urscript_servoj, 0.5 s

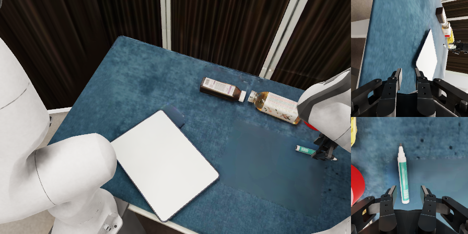R joints 13 9 -21 -152 16 158 24, 407 -315 60, -2 5 -100, -100 4 2, 42. L joints 44 21 30 -137 -36 96 39, 182 489 102, 26 -81 -53, 16 -51 85, 23. Camera -74 -31 874, 46 17 -87, 35 -94 0
servoj([0.2339, 0.1505, -0.3642, -2.6564, 0.2868, 2.7585, 0.4250]) # right
rq_move(130) # right
servoj([0.7663, 0.3697, 0.5232, -2.3861, -0.6267, 1.6736, 0.6759]) # left
rq_move(187) # left

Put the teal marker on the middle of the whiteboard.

servoj([0.2474, 0.1761, -0.3860, -2.6430, 0.2045, 2.7971, 0.4296]) # right
rq_move(129) # right
rq_move(188) # left
